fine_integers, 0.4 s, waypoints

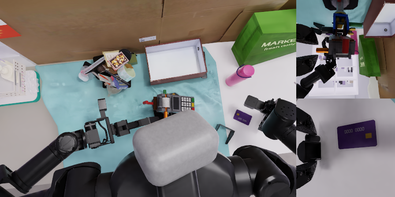R 126 -540 23, -16 -22 -96, 80 -60 0, 60. L 191 10 245, 16 -96 -22, -2 -22 97, 22. Camera 139 44 1116, 16 -2 -99, -12 -99 0
12632,-53980,2330,26745,13454,-3679,6041,19105,966,24526,17879,949,1603,2188

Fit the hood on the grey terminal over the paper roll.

12985,-53621,5769,26922,13496,-3373,1985,19117,973,24525,17890,949,1605,2303
